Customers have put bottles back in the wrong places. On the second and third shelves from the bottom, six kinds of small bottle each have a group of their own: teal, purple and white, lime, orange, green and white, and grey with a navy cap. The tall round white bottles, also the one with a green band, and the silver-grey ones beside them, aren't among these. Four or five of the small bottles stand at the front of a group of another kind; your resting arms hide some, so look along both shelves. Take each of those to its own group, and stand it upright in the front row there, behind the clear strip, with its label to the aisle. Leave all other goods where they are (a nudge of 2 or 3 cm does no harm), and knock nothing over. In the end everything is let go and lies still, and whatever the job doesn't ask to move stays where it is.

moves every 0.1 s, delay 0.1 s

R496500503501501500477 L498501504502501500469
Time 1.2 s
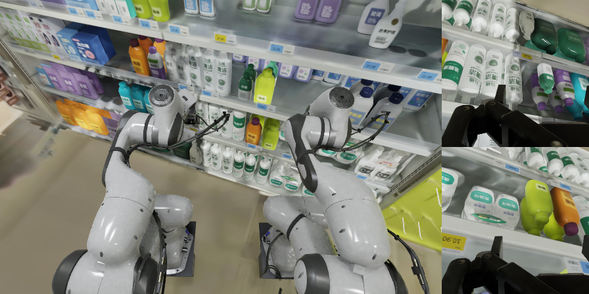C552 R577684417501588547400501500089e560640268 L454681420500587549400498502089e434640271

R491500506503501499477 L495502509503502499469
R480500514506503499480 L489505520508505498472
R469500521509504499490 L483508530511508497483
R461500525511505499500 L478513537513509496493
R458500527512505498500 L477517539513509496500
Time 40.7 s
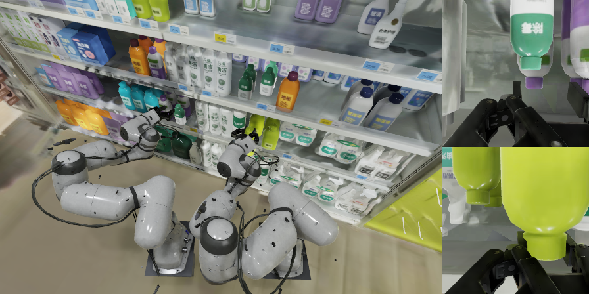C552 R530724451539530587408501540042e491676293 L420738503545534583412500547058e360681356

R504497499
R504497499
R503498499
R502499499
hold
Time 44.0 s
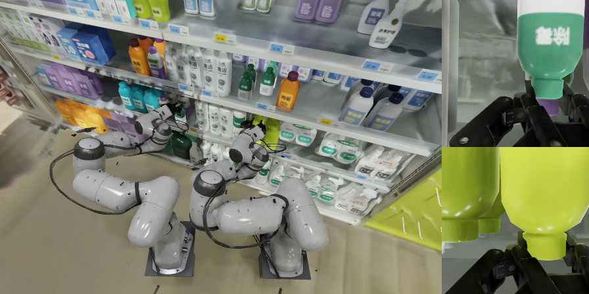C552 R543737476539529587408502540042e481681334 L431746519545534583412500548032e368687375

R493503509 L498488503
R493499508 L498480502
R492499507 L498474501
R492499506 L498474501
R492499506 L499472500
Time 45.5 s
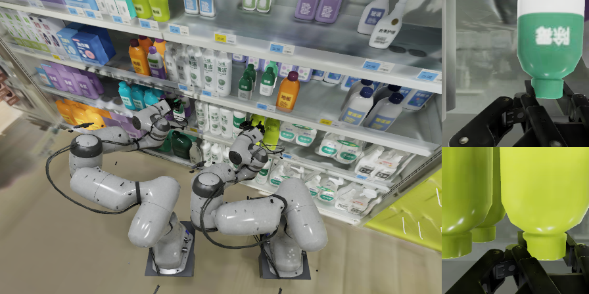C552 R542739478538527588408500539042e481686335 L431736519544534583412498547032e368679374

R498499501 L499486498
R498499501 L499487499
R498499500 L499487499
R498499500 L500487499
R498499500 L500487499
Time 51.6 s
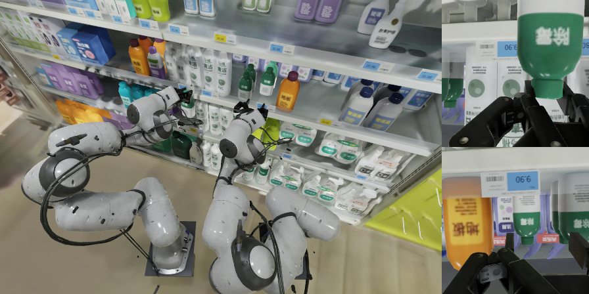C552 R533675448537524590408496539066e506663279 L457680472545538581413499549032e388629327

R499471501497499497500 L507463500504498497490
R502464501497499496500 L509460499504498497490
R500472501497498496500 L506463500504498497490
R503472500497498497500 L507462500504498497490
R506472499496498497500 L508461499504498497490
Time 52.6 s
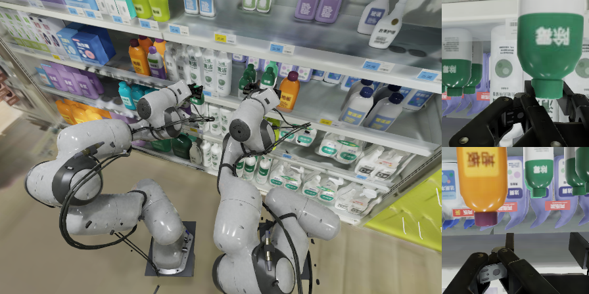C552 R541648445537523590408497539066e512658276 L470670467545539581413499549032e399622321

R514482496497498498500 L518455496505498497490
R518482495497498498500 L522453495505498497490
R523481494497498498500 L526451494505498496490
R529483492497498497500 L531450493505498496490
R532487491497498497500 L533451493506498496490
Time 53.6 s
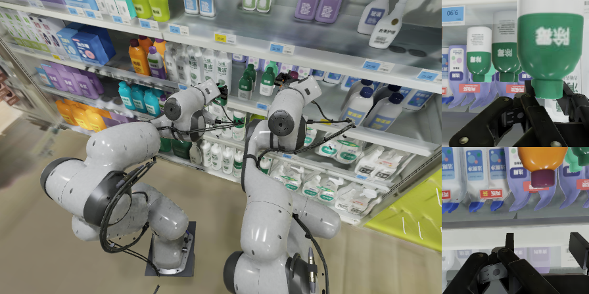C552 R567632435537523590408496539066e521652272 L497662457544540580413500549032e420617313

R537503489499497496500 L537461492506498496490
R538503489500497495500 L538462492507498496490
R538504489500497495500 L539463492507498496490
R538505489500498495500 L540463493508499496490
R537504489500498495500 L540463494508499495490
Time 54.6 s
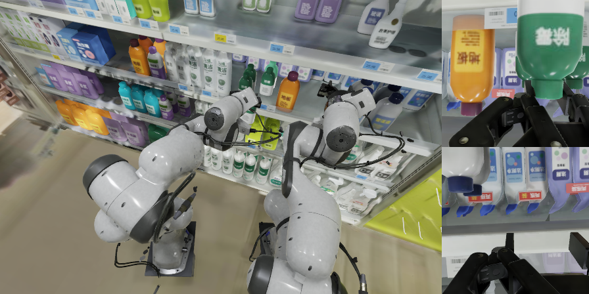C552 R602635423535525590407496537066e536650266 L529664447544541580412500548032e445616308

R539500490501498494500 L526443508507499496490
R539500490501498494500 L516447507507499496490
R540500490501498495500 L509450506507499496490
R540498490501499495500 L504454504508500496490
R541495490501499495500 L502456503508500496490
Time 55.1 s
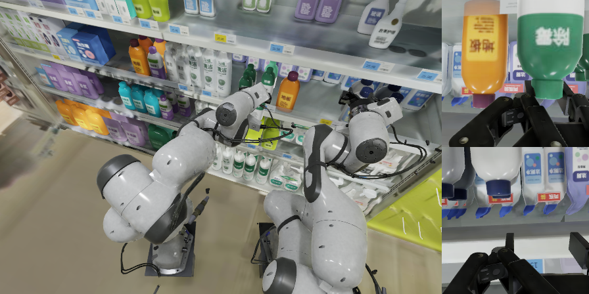C552 R619638417534524591407496536066e544650263 L537661448544541580412500548032e451617308

R542493490501499494500 L502457502508500497490
R544492490501499494500 L502456502508500497490
R543492491500499494500 L502455502508500497490
R540491492500499494500 L502455502508500497490
R531490495500499495500 L502455502508500497490
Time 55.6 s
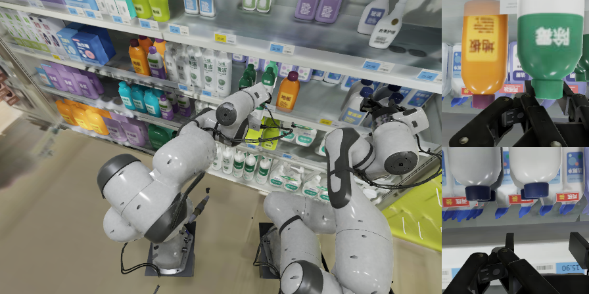C552 R635640411534522591407496535066e552650261 L537661449544541580412501548032e451617308

R526490496499499495500 L502455502508500497490
R521490497499499495500 L502456502508500497490
R519491498499499495500 L500460502507500497490
R516491498498499495500 L497472500506500499490
R512491499498499495500 L495482500505500500490
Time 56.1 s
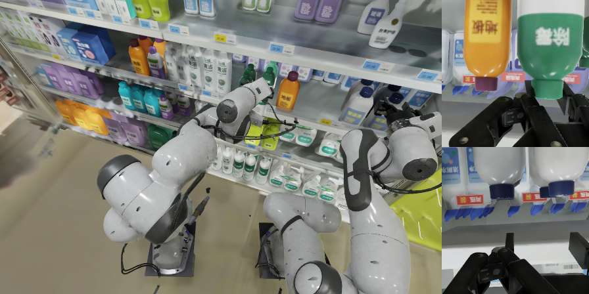C552 R645640408534521592407496535066e558650260 L539654449545537581412502548032e451617308

R509490500498499495500 L494486500504500501490
R508490500498499495500 L494486500504500501490
R508490500498499496500 L494486500504500501490
R509490500499499496500 L494486500504500501490
R508490500499499496500 L494486500504500501490
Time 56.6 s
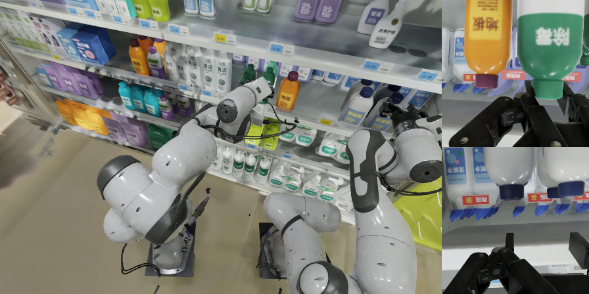C552 R649640406534521592407496535066e560650260 L539653449545537581412502548032e451617308

R505490502499499495500 L495487500503500500490
R502490503498499495500 L497491499
R500489503498499495500 L500495498
R500489503498499495500 L501499498
R500489503498499495500 L502500498
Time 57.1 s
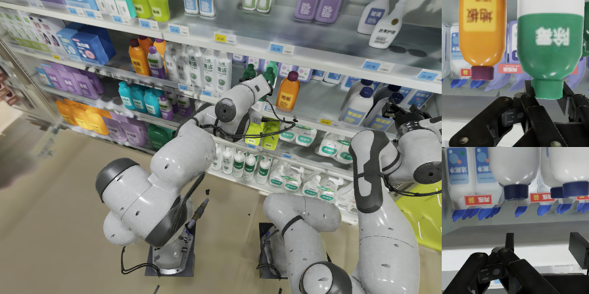C552 R650640406534521592407496535066e561650260 L537650450544534583412500547032e451618306

R500489503498499496500 L502500498
R500489503498499496500 L502500498
R499489503499499496500 L502500498
R499489503499499496500 L502500498
R499490503499499496500 L502500498
R499490502499500496500 L502500498
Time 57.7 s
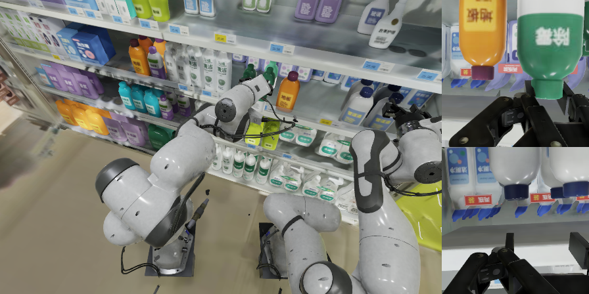C552 R651640406534521592406496535066e561650260 L537649449544534583412500547032e451618306

R499489502499500496500 L501501499
R499489502499500496500
R499489502499500496500
R499489502499500496500 L500502501
R499489502499500496500 L500502501
R499490503499499496500 L500502501
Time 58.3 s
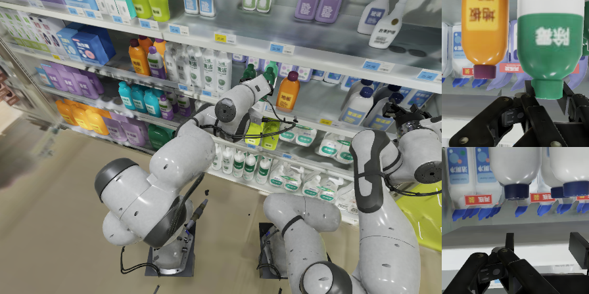C552 R651640406534521592406496535066e561650260 L538649449545534582412500548032e450618306

R499493503499499497500 L500502501
R499496503 L500502501
R499498502 L500502501
R499498501 L500502501
R499499501
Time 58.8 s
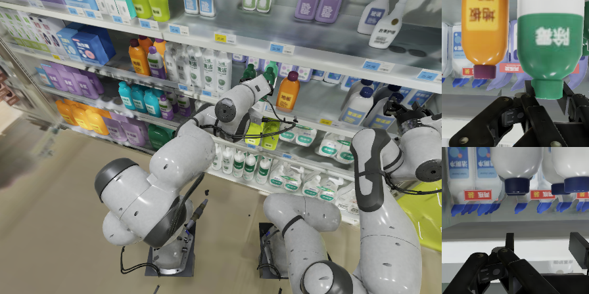C552 R651638406534520592406499535066e561650261 L538649449545534582412500548032e450618306

R499499501
R498499501
R498499501
R498499501
R498499501
R498499501
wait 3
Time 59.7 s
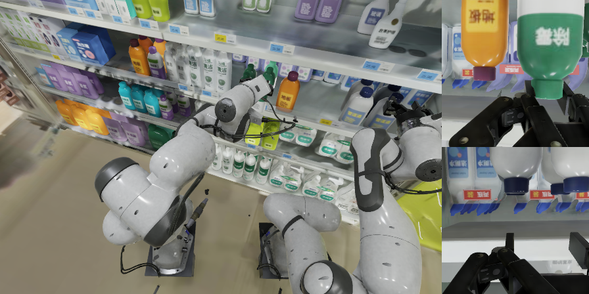C552 R650638407534521592406499534066e561649261 L538650449545535582412500548032e451617307

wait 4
L502501505
L504501510
L509502523
L514501535
L520500546
L524499552
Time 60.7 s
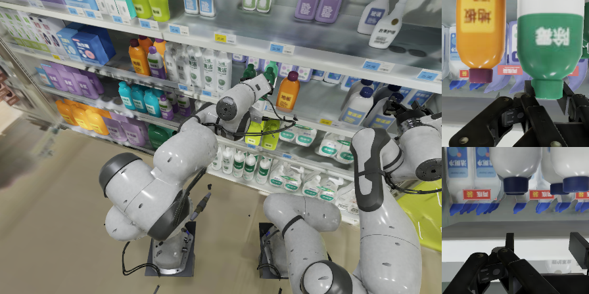C552 R650638407533521592406500534066e561649261 L538651453544535583412500547032e453617311

L525497553
L525496552
L523494547
L522493542
L518492533500500497490
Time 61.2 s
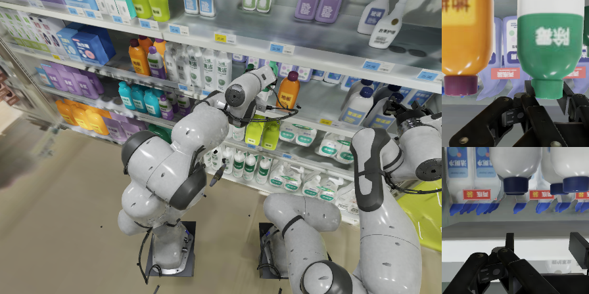C552 R650638407533521592406500534066e561649261 L545653470544535583412497548032e461616327

L515492525500500496490
L511497514500500497490
L508503507499500497490
L506513503499499497490
L505518501499499497490
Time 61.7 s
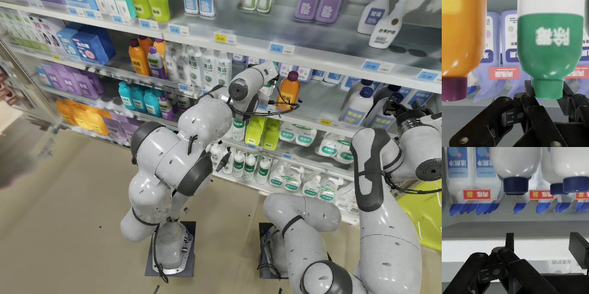C552 R650638407533521592406500534066e561649261 L548654477544534583412497548032e464617334

L503520501
L501521501
L500519501
L500516502
L500513501
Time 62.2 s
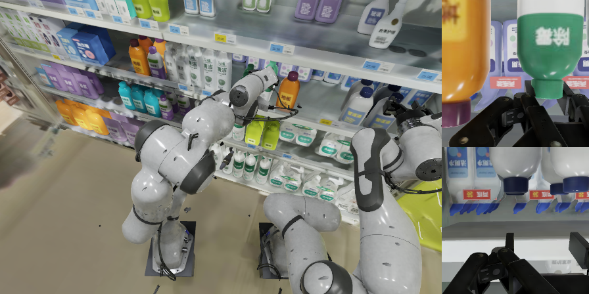C552 R650638407533521592406500534066e561649261 L549661477544534583412498548032e466618336

L501511501
L501508501
L501508502
L501509502
L501508502
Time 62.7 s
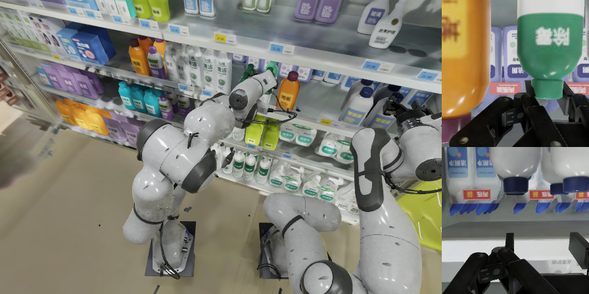C552 R650638407533521592406500534066e561649261 L548664476544534583412498548032e467618337

L501506502
L501504502
L502502502
L502501502
L501501502
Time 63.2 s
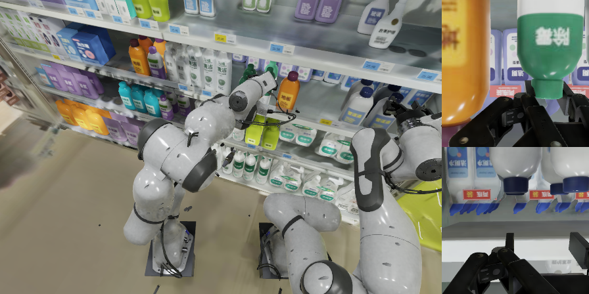C552 R650638407533521592406500534066e561649261 L548666477544534583412498548032e467618338

L501501502
L501501502
L501501502
L501501502
L501501502
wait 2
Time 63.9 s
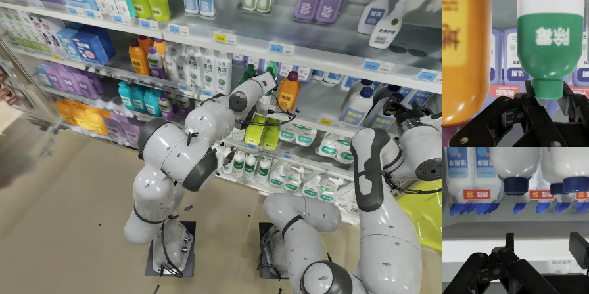C552 R650638407533521592406500534066e561649261 L549666477545534583412499548032e467618338

hold
hold
hold
hold
hold
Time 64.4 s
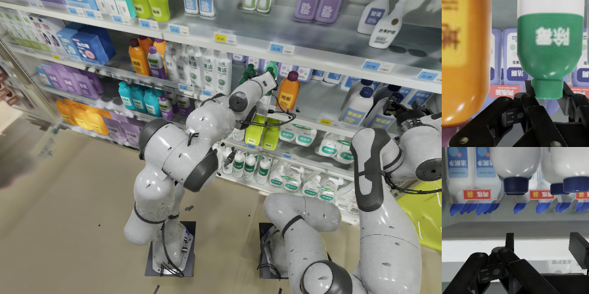C552 R650638407534521592406500534066e561649261 L549666477544534583412500547032e468618338

hold
hold
hold
L500498500500500500528
L500496500500500500528
L500495500500500500528
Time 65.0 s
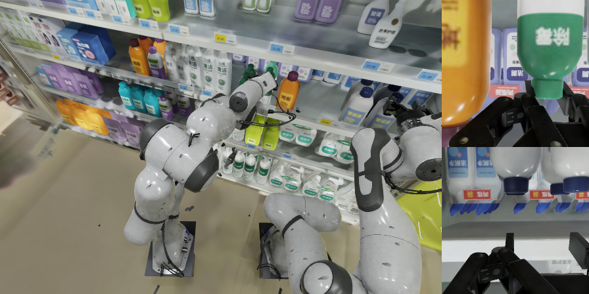C552 R650638407534521592406500534066e561649261 L549666477545533583412500547036e468619338

L499499500499500501520
L496500498498500502510
L495500496497500502500
L493498489497500502500
L493499483496500503500
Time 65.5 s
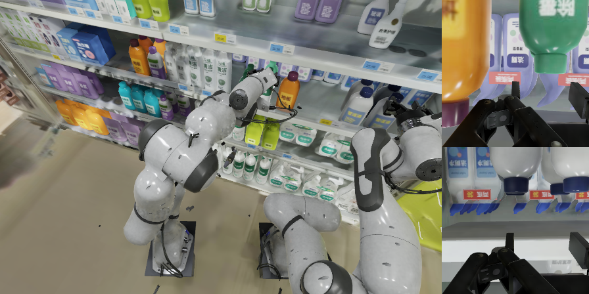C552 R650638407534521592406500534066e561649261 L549659478545529584412500547061e467618337

L489507470495500504500
L483517459494500504500
L483524463494500505500
L480529459494500505500
L476531457494499505500
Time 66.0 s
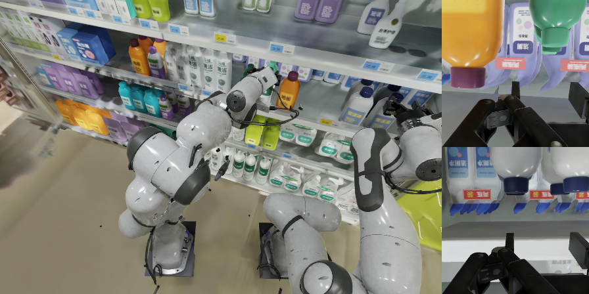C552 R650638407534521592406500534066e561649261 L548652468547527584412502548061e462617328

L473532455494499506500
L466531455494499506500
L459530456494499505500
L455530460494498505500
L449529474493498505500
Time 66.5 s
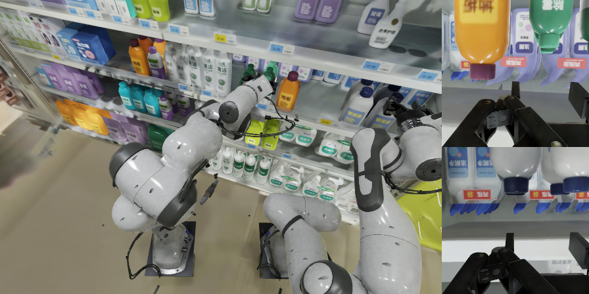C552 R650638407534521592406500534066e561649261 L541650455547527584413501549060e455616316

L446529486493499505500
L445529495493500506500
L448532502493501507500
L452534506493502507500
L456535508493502508500
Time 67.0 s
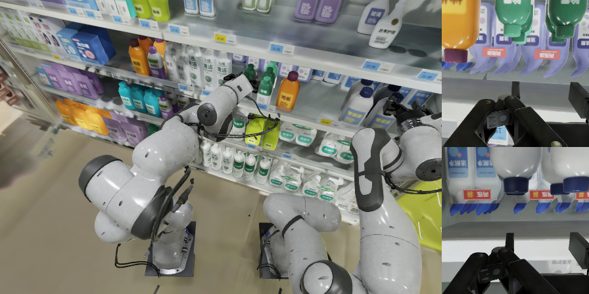C552 R650638407534521592406500534066e561649261 L522645453545524586411503546060e441616309

L458535509493503508500
L460535509493503508500
L462536507492504507500
L463537507492504507500
L464537507492504508500
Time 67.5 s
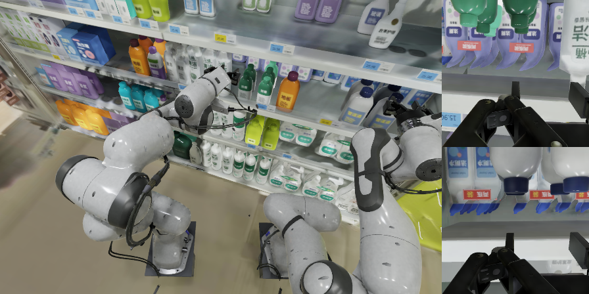C552 R650638407534521592406500534066e561649261 L503641461543523587410503544060e428615312

L467538506492505508500
L468538506492505508500
L470538506492506507500
L472538507492506507500
L473537508492506507500
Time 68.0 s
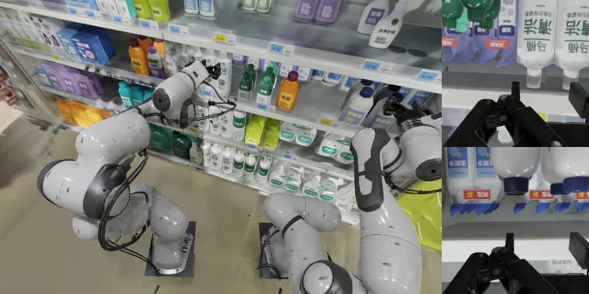C552 R650638407534521592406500534066e561649261 L484640467542523588409503542060e415617315

L475536509492507507500
L477534510493507507500
L478533511493507507500
L479533512493508507500
L482533512493508507500
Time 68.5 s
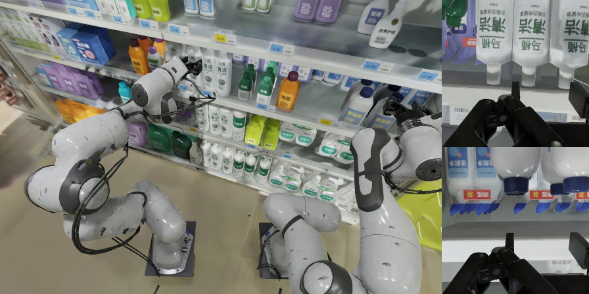C552 R650638407534521592406500534066e561649261 L466639473541523589409503541060e403622316

L483533512494509507500
L484533512494509507500
L485533513494509507500
L486532514494509507500
L487532514494509507500
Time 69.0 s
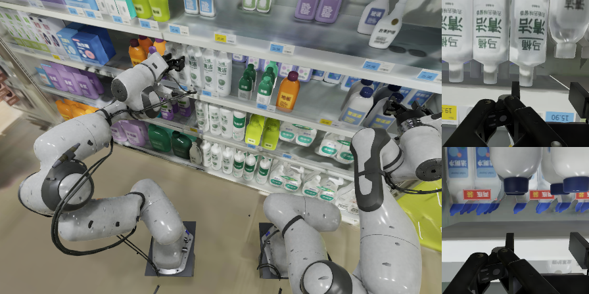C552 R650638407534521592406500534066e561649261 L448639479540523589408503540060e392627318

L488531515494510506500
L488531516495510506500
L489531517495510506500
L490531517495510506500
L492530518495511506500
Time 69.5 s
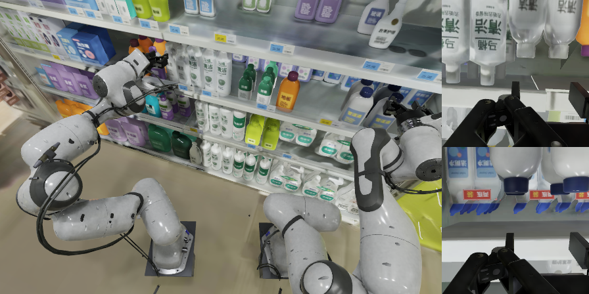C552 R650638407534521592406500534066e561649261 L430640485538523589408503539060e384633320

L493530518496511506500
L493529519496511506500
L494529520496511505500
L494529521496511505500
L495528522497511505500
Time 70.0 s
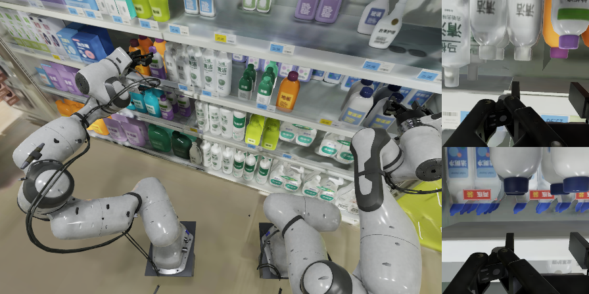C552 R650638407534521592406500534066e561649261 L412642491538524589408503538060e376640323

L495528522497512506500
L496528523497512506500
L497527524497512506500
L510525520498511505500
L518525525498511505500
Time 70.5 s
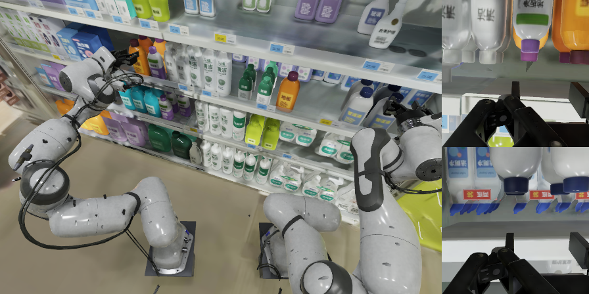C552 R650638407534521592406500534066e561649261 L395644496538524589408504538060e371647327

L525526527498512506500
L529526528497512506500
L534525528497511506500
L539524526497511506500
L542523524498511507500
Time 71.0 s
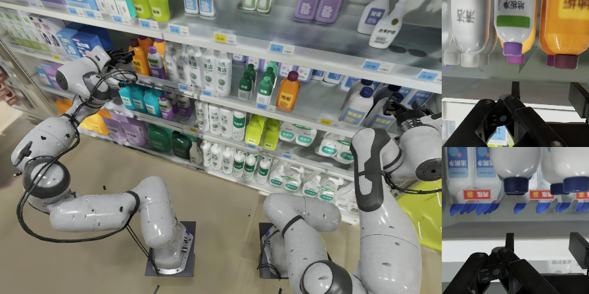C552 R650638407534521592406500534066e561649261 L390647503539523589408505539060e368650333

L543523521498510507500
L542522519498510507500
L541521517498510507500
L541520517498509507500
L541520517498509507500
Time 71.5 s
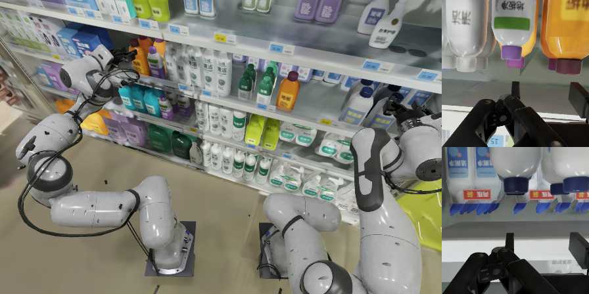C552 R650638407534521592406500534066e561649261 L391648507540523589409505540060e368651338

L542520516498509507500
L541519513498509507500
L540518511498509507500
L538518509498509507500
L538518509498508507500
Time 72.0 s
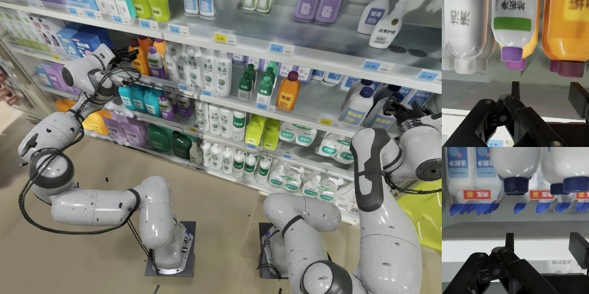C552 R650638407534521592406500534066e561649261 L392649509541523588409505541060e368651340

L538518509498508507500
L539518509498509507500
L539518509498509507500
L539518509498509507500
L539518508498509507500
L539518508498509507500
L535516507498507506500
L528513505498506506500
L524512504498506505500
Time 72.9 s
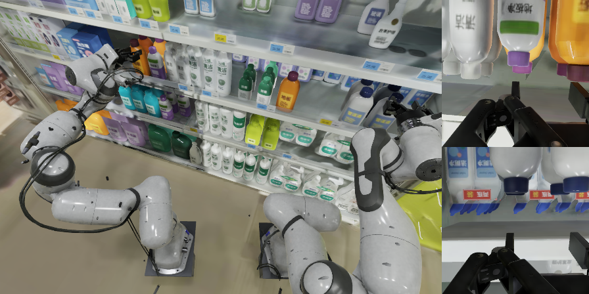C552 R650638407534521592406500534066e561649261 L396650510543524587410504543060e368652342

L523512504498505505500
L524512504498505505500
L524512503498506505500
L524512503498506505500
L524512503498506505500
L525512503498506505500
L525512503498506505500
L522511503499505504500
L518510503499504504500
L516509502499503504500
